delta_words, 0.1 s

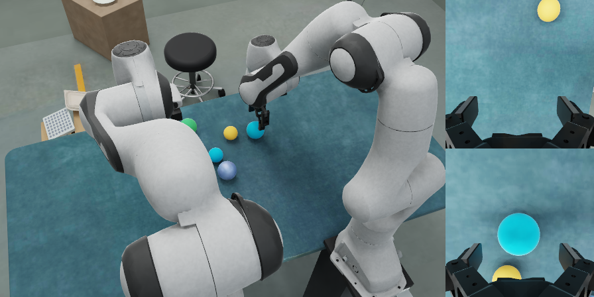R 110 1087 993, 0 100 0, 33 0 -95, 85. L -183 871 690, 2 100 1, 34 0 -94, 85. Camera 1180, 0 78 62, 100 0 0

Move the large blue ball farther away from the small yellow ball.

R left 1 down 1 away 1 tipaway 0
